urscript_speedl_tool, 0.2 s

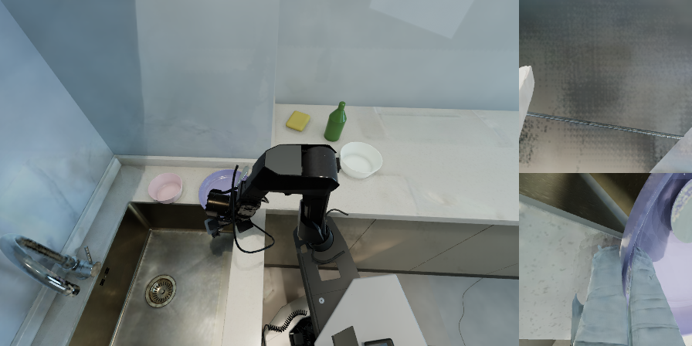R -72 731 372, -18 92 36, -42 -40 81, 5. L 99 618 -379, -93 35 -13, -12 3 99, 101. Camera 964, 0 80 60, 100 0 0

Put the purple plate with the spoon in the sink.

speedl(in_tool([0.000, 0.000, 0.000, 0.00, 0.00, 0.00]), a=5) # right
rq_move(255) # right
speedl(in_tool([0.000, 0.000, 0.000, 0.00, 0.00, 0.00]), a=5) # left
rq_move(0) # left
